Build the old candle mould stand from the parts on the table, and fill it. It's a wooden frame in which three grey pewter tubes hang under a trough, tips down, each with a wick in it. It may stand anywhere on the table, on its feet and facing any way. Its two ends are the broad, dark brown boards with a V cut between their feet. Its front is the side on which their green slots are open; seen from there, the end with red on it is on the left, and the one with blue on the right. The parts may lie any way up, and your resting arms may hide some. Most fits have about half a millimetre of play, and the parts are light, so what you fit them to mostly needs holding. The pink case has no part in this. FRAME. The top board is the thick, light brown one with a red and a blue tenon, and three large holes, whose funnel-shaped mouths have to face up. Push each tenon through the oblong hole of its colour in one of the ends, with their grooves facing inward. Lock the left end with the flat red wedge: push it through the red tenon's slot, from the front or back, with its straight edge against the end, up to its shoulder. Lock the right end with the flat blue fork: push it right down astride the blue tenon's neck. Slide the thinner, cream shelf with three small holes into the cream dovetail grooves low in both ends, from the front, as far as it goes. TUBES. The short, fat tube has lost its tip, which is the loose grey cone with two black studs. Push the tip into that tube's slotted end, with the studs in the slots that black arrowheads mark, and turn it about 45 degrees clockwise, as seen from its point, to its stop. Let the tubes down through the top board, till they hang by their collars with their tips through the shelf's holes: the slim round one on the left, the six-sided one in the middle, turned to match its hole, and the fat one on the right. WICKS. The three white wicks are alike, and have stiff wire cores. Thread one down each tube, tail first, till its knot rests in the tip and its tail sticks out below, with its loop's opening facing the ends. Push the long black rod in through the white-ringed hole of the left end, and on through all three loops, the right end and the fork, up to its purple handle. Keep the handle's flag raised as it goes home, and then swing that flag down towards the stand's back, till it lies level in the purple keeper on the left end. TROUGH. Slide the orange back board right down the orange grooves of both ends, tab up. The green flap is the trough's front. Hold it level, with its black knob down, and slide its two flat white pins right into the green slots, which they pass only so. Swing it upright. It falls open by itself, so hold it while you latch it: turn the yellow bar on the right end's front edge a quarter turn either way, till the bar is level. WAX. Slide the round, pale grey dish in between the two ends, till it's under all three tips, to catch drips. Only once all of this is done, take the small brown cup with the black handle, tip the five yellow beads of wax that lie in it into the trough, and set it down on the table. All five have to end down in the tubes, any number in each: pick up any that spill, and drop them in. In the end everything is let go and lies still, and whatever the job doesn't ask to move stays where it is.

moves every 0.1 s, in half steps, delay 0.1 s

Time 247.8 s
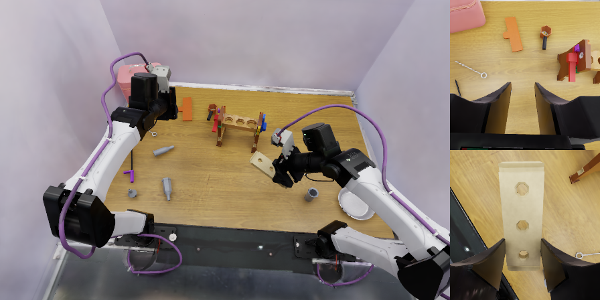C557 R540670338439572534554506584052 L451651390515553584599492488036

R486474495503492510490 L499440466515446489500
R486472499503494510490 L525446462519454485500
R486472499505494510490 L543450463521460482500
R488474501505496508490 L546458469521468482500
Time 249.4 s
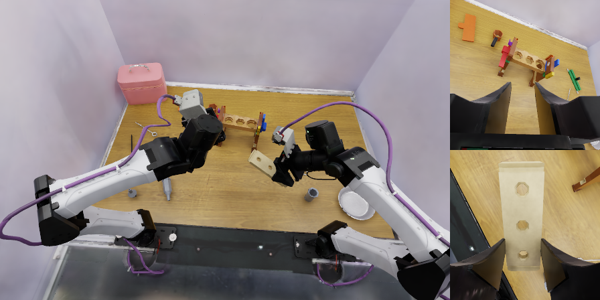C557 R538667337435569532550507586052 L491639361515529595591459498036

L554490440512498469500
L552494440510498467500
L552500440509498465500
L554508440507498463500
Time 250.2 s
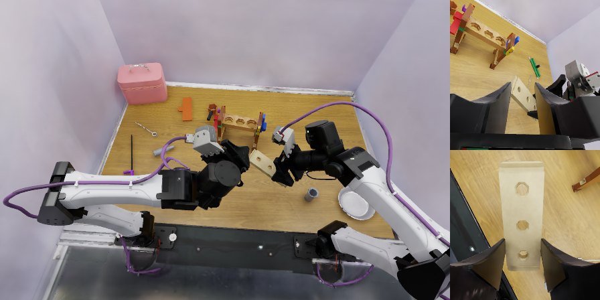C557 R538667337434568532550508586052 L509640340532516594573433486036

L545538463499494464500
L544548467499496462500
L542552471497494458500
L538564469497496454500
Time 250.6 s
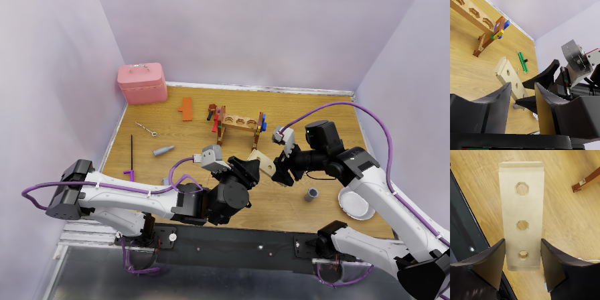C557 R538666337434568532550508586052 L517647333535511593561422487036

L534566469495496454500
L518542479495496462500
L511530481495496460500
L505526484495498462500
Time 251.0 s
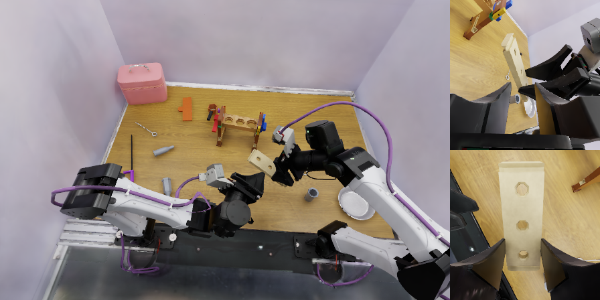C557 R538666337435568532550507586052 L522657329536508593548413488036

L503538484496498468500
L506534498496498478500
L507518508497498482500
L505510516499498486500
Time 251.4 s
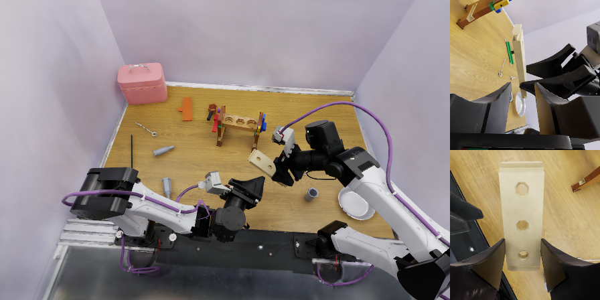C557 R538667337435568533551507586052 L523662328537505593537407490036

L505514516499498492500
L505522520
L507524518500500500500
L507522516
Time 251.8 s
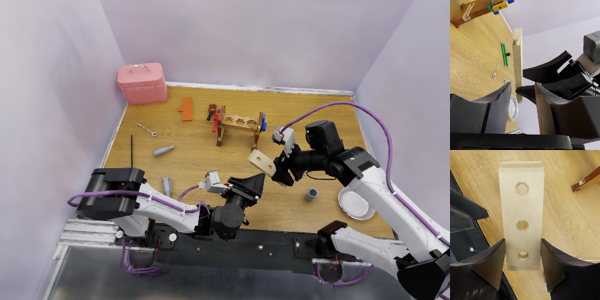C557 R538667337435568533551507586052 L523661330535503593529405492036

L507524514
L507522508
L506522504500504504500
L504522500500504506500
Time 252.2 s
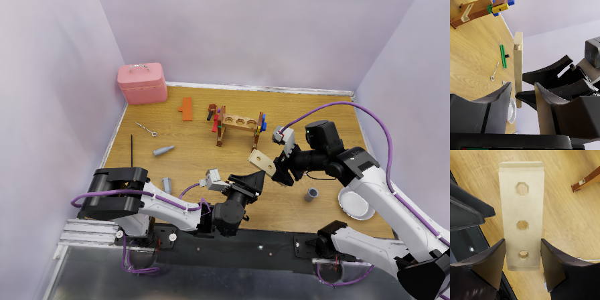C557 R538667337435568533551507586052 L524661332535502594526404493036

L504522500500504506500
L502522500501502508500
L502522500501502508500
L502520500500502506500
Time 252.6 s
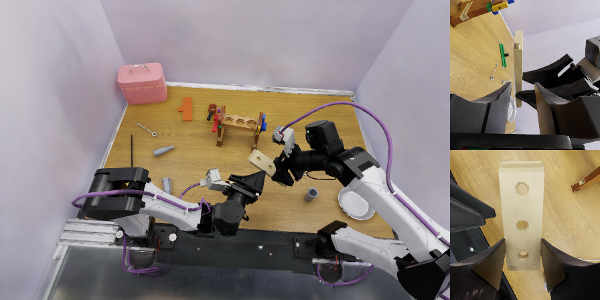C557 R538667337435568533551507586052 L524662332536502593526404492036

L500514500
L500506500
hold
hold
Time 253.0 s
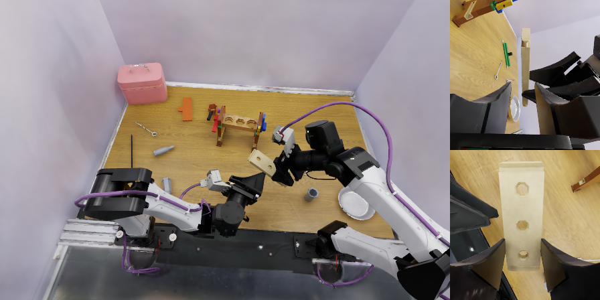C557 R538667337435568533551507586052 L524665332537503593529405492036

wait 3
L507498512
L512498523
L516498533
L520494531
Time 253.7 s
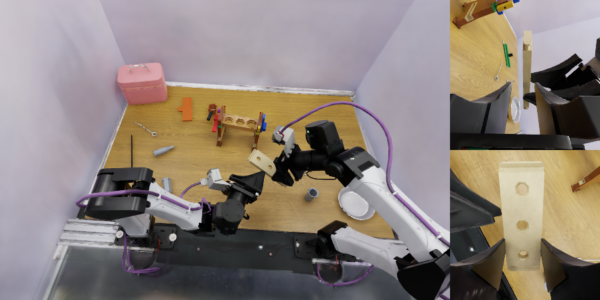C557 R538666337435568533551507586052 L524666335536504593529405492036

L522486520
L521482516
L519482515
L519482515
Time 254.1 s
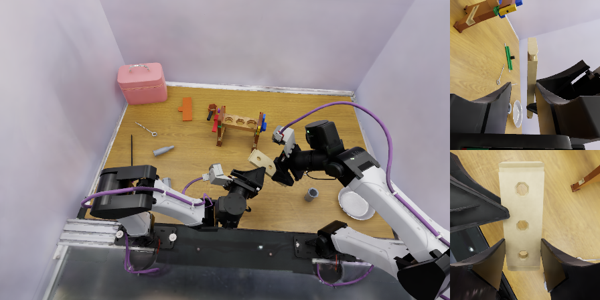C557 R538667338435568533551507586052 L525667339536504593530405493036

L519482515
L519482515
L517482513
L515482509
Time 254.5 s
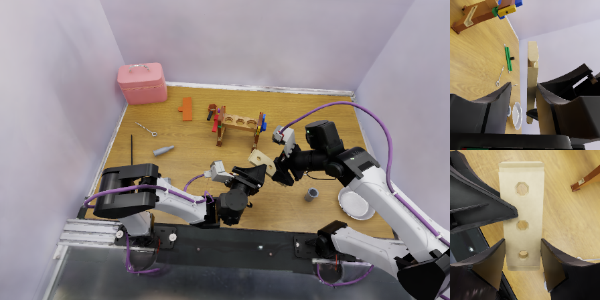C557 R538667338435569533551507586052 L526667341536504593530405493036

L514480505
L512480501
L512480501
L510482501
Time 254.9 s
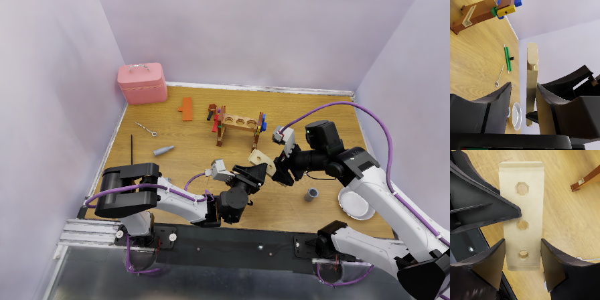C557 R538667338435569533551507586052 L527667342536504593529405493036

L510482501
L508484501
L506492500502500500464
L502498500502500500464
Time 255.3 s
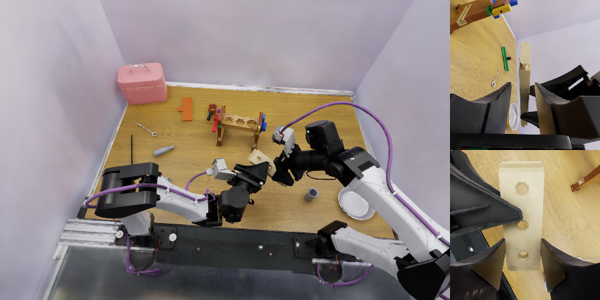C557 R538667338435569533551507586052 L528665342537503593528404492030

L500500500500500500477
L500502500500500502490
L498502500500500500490
L498502500500500502489
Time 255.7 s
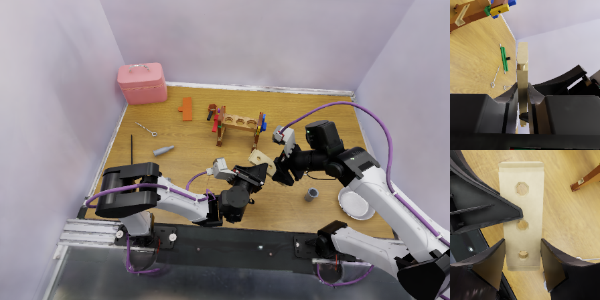C557 R538667338435569533551507586052 L528664342537503593528404492012

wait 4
R500500498500500502515
R500500498500500502515
R500500498500500502514
hold
